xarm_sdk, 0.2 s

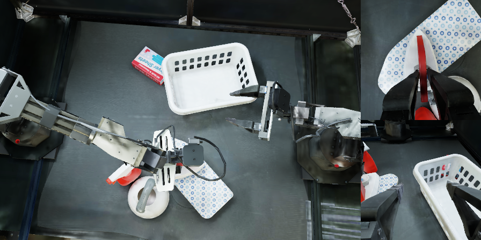R 60 -133 196, 14 95 -27, 99 -13 6, 61. L -92 -2 120, 6 -42 -90, -99 -15 0, 10. Camera -211 -6 956, 28 1 -96, 8 -100 1
right.set_servo_cartesian([59.6, -133.0, 195.9, 166.7, -74.2, 95.4])
right.set_gripper_position(850)
left.set_servo_cartesian([-92.5, -2.4, 119.7, 179.9, -25.4, -81.1])
left.set_gripper_position(142)

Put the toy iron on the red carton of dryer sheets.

right.set_servo_cartesian([59.6, -133.0, 196.0, 166.8, -74.2, 95.3])
left.set_servo_cartesian([-90.3, -12.1, 148.3, 179.7, -25.4, -81.0])
left.set_gripper_position(0)
